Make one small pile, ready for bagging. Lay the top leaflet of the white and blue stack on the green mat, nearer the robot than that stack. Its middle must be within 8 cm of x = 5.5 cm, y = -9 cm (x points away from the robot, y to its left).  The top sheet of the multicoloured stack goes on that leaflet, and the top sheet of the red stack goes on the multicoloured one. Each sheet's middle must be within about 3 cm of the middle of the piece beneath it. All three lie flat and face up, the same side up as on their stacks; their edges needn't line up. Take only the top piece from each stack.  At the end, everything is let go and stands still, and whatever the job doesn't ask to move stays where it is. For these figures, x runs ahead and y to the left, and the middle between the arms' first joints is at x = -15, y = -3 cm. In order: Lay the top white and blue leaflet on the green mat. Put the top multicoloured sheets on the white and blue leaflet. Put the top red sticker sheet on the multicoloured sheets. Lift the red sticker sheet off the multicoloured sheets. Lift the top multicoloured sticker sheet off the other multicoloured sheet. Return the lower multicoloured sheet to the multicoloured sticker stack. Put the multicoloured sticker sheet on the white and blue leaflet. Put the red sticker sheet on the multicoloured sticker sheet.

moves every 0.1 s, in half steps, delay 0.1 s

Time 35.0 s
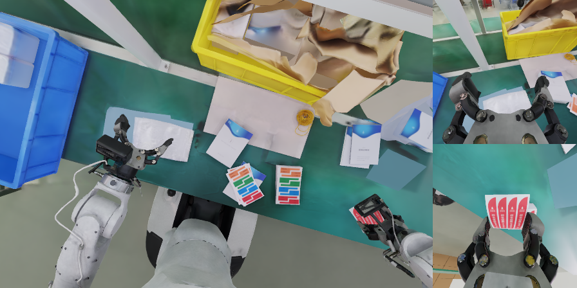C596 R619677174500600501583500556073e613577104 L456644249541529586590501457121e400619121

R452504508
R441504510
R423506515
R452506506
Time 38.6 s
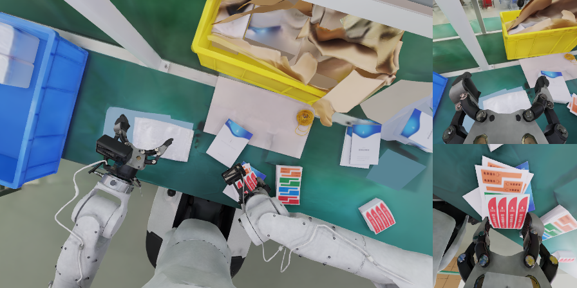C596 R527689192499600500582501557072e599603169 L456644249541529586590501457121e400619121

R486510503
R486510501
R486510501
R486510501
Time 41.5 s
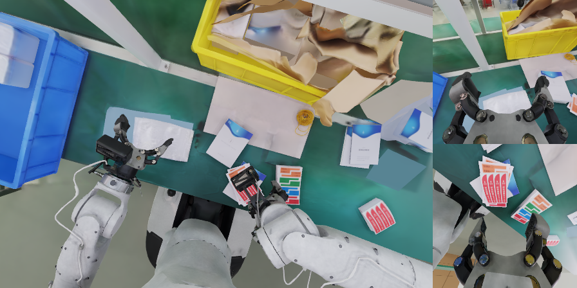C596 R533667195499600501582501557083e605587170 L456644249541529586590501457121e400619121

R469560491500498498468
R471554493500498498477e470520530
R476546494498498500487e475516525
R485534498
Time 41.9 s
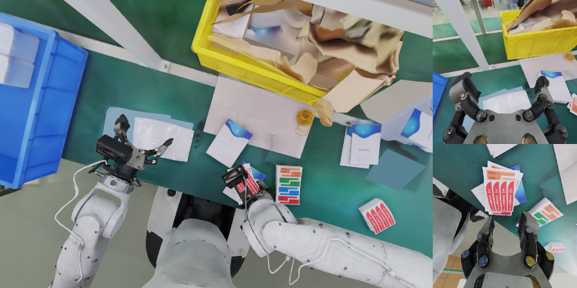C596 R528677194499600501582500558052e601591174 L456644249541529586590501457121e400619121

R489528497
R491524498
R493520498
R494518499
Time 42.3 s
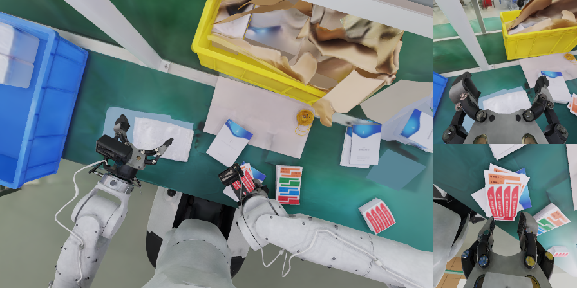C596 R526682193499600500582501558051e598594176 L456644249541529586590501457121e400619121

R494516499
R494516499
R494514499
R496514499
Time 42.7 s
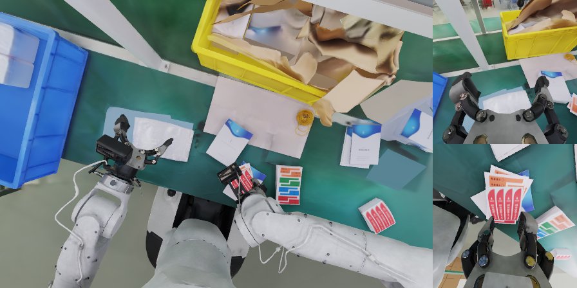C596 R525685193499600500582501558051e597596177 L456644249541529586590501457121e400619121

R498508499
hold
hold
hold
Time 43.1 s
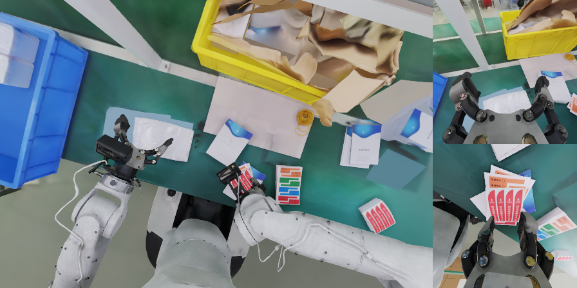C596 R525686193499600500582501558051e596597177 L456644249541529586590501457121e400619121

R499504502
R499508502
R498512500
R498512500
R498510500
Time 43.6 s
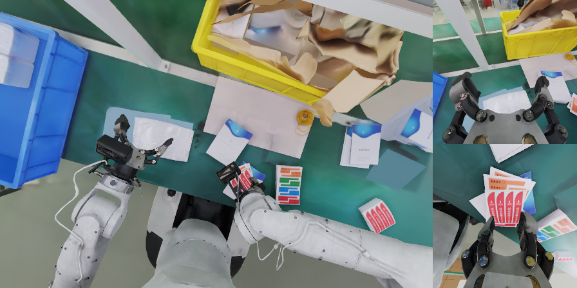C596 R524688193499600501582501558051e596598177 L456644249541529586590501457121e400619121

R498510500
R500510500
R500508500
R500506500
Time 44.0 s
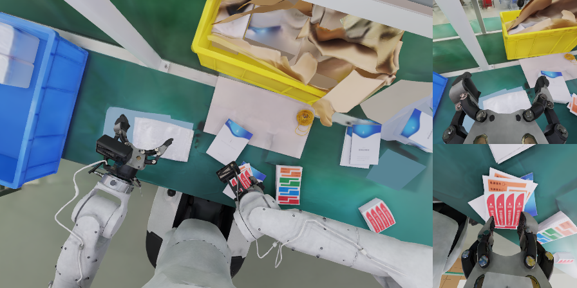C596 R524690193499600500582501558051e596599177 L456644249541529586590501457121e400619121

R500504500
R500504500
R498506500
R498506500
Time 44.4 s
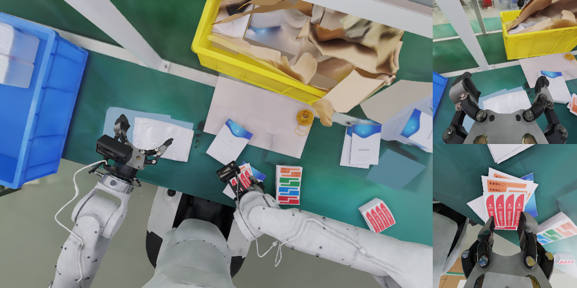C596 R524691193499600501582501558051e595599177 L456644249541529586590501457121e400619121

R500506500
R500506500e500512492
R500506500e500514492
R500500500
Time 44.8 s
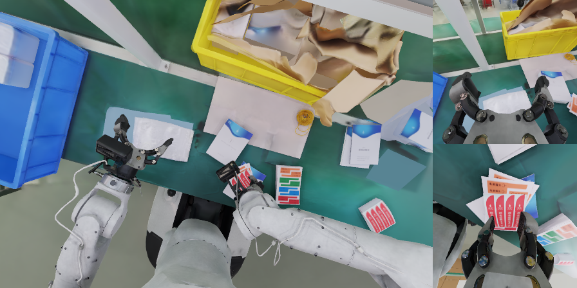C596 R524692193499600501581500558051e595600176 L456644249541529586590501457121e400619121

R500500500
hold
hold
R500500500500500500519
R500498500500500500519
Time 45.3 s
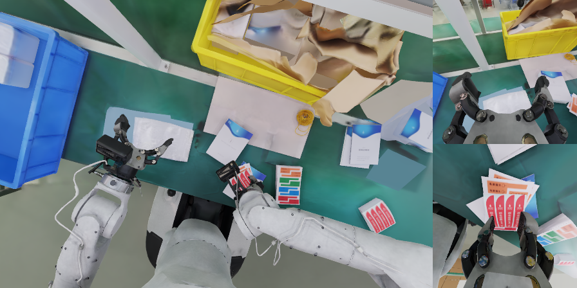C596 R524692194499600501582500558054e595601176 L456644249541529586590501457121e400619121

R500498500500500500533
R500500500500500500523
R500500500500500500512
hold
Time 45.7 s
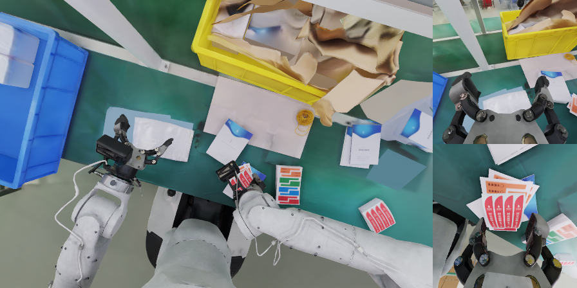C596 R524692194499600501582500558089e595601176 L456644249541529586590501457121e400619121

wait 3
R500506500
R500510500
R500512500
R500506500500500500478
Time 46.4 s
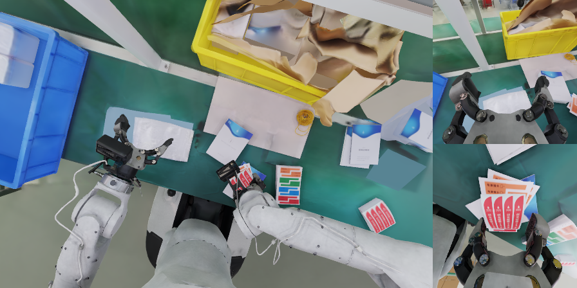C596 R524693194499600501582500558089e595601176 L456644249541529586590501457121e400619121

R500502500500500500478
R498502500500498500487
R500502500500500500493
R500500500500500500493
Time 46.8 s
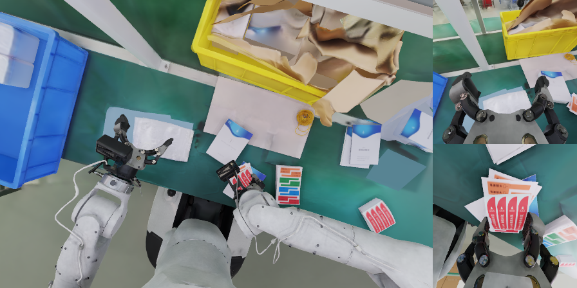C596 R524693193499600500582501558075e595602176 L456644249541529586590501457121e400619121

R500500500500500500493
hold
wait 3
R502466500500500500505
R502434500
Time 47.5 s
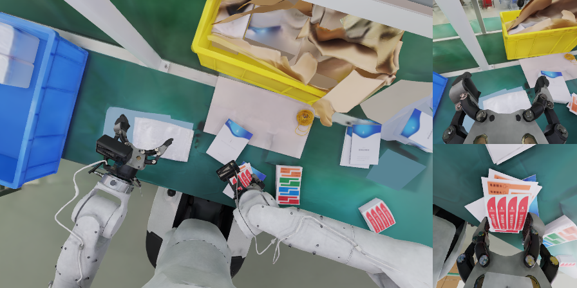C596 R524692193499600500582501558075e596601175 L456644249541529586590501457121e400619121

R527426500
R554436495
R569464489
R571486489
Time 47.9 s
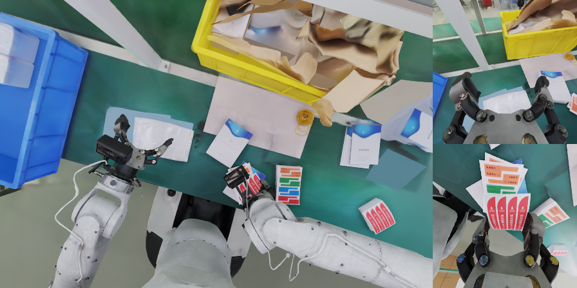C596 R531680192499600500581501558075e603593171 L456644249541529586590501457121e400619121

R573498486
R573500486
R573500486
R573500486
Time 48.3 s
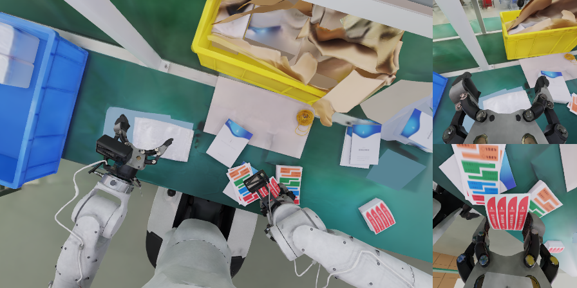C596 R546679189499600500581501559075e612588157 L456644249541529586590501457121e400619121

R573500486
R573500486
R573500486
R573502486
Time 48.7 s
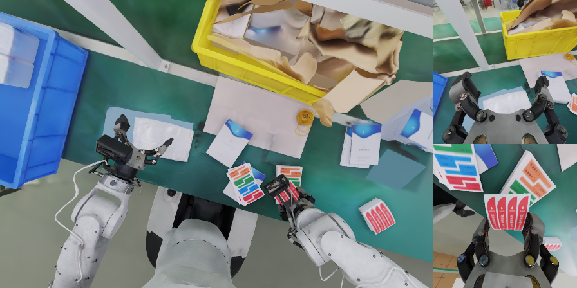C596 R560680186499600500581501559075e617584142 L456644249541529586590501457121e400619121

R575502486
R575500486
R575504488
R575506488
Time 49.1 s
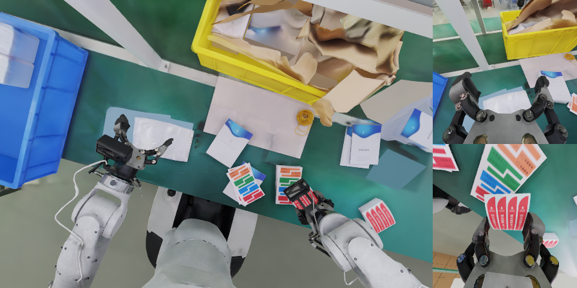C596 R575680183498600500581501559075e618581128 L456644249541529586590501457121e400619121

R575506486
R569520487
R561532489
R550534486
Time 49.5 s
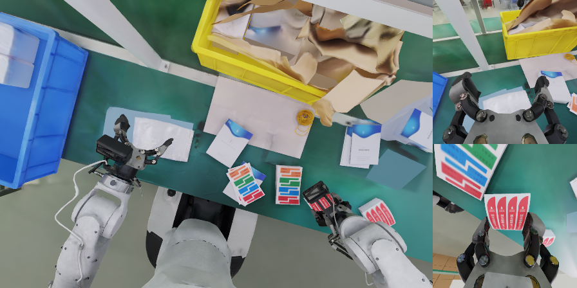C596 R590684180499600501581500559075e617580119 L456644249541529586590501457121e400619121

R538526489
R527526491
R519526493
R513522495
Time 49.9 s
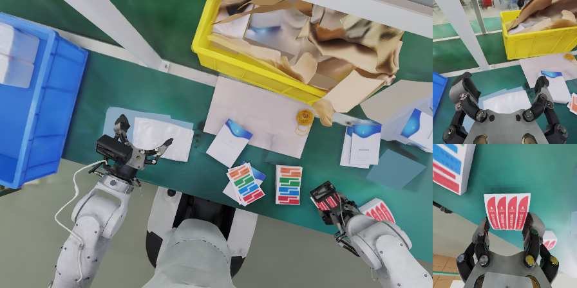C596 R595689179499600501582500558075e617580118 L456644249541529586590501457121e400619121

R512518497
R510516498
R507514496
R507512496
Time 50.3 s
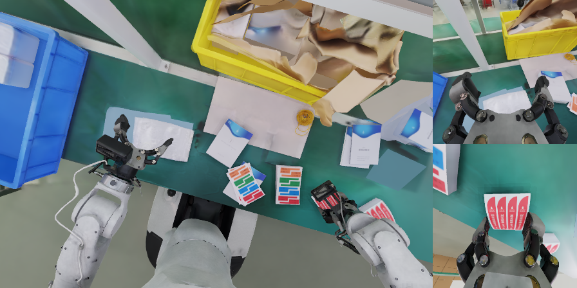C596 R598692179499600501582500558075e617581119 L456644249541529586590501457121e400619121

R507512496
R508512498
R504506499500500500516
R502502500500500500516
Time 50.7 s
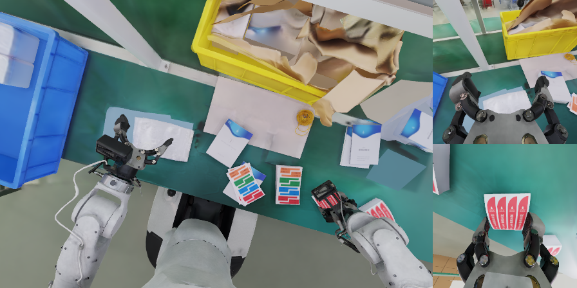C596 R599694178499600501582500558077e617581120 L456644249541529586590501457121e400619121

R500502498500498500511
hold
hold
hold
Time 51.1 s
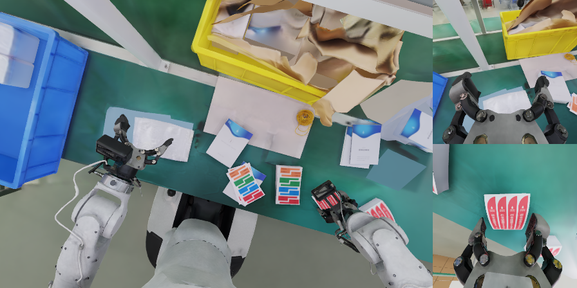C596 R599695178499600501581500558090e617581120 L456644249541529586590501457121e400619121

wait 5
R492466502
R484430504
R454426515502502500500
R426440518
R416466517502502501485
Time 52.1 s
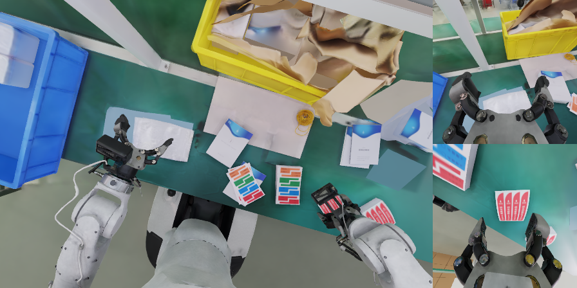C596 R593683178500600500582500557090e617580117 L456644249541529586590501457121e400619121

R421486515502502501485
R428496509500502500491
R425500506498500500490
R423500506499500502491
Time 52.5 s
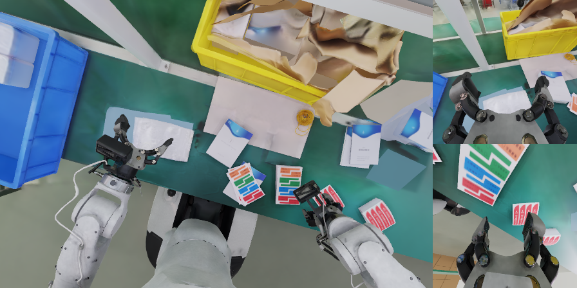C596 R577680181500600501584499554074e618581125 L456644249541529586590501457121e400619121

R425500506499500502495
R428500507500500500491e493528557
R426500510500500500491e490534560
R423502506499500502495
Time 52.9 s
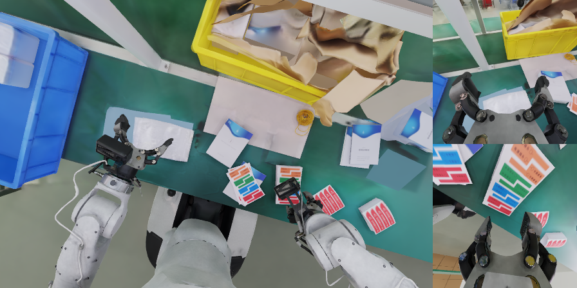C596 R563680183500600501585499553063e617585137 L456644249541529586590501457121e400619121

R425500506499500502491
R426498508500500500492
R426498508500500500495
R424502508499500502487
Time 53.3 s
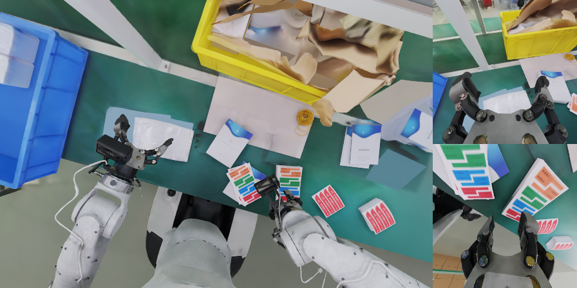C596 R548680185500600501586500551053e613591151 L456644249541529586590501457121e400619121

R426506510499502502488
R428506509500502500493
R430514507
R434520508
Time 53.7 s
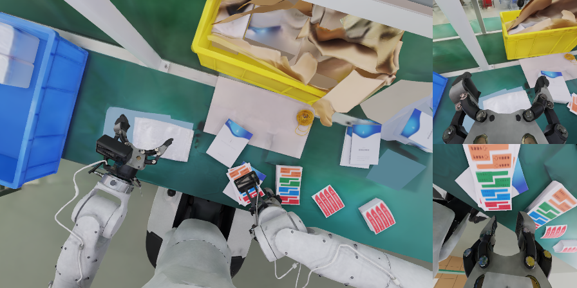C596 R534682187499600501587500550041e606597164 L456644249541529586590501457121e400619121

R444520506
R458514504
R468514504
R474514504
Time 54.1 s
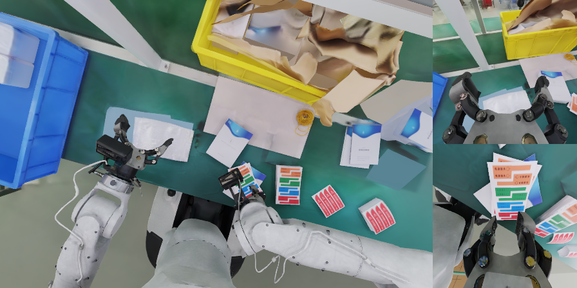C596 R523685188499600501586500550041e598602173 L456644249541529586590501457121e400619121

R476514504
R481512505
R484508504
R486508503
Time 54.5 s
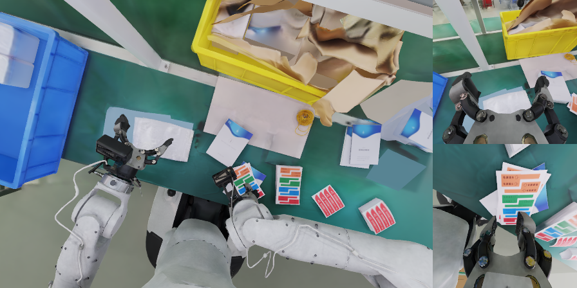C596 R519688189499600501586500550041e594605175 L456644249541529586590501457121e400619121

R486508503
R486508503500502500500
R488506503
R492502502
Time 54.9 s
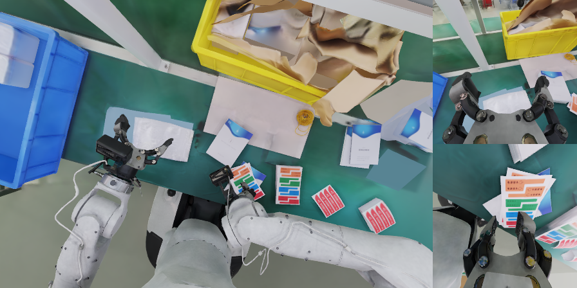C596 R517689189500600501587500550041e591606176 L456644249541529586590501457121e400619121

hold
hold
hold
R499506502
R501512504
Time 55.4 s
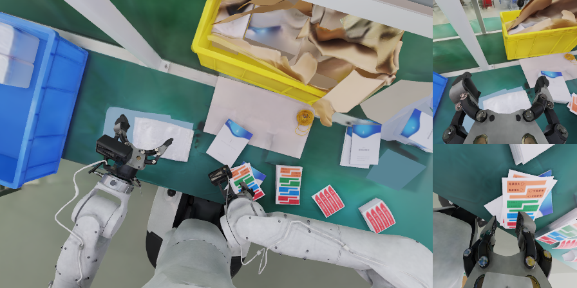C596 R516690189499600501587500550041e591607177 L456644249541529586590501457121e400619121

R502508501
R502508501
R503512503
R502510501
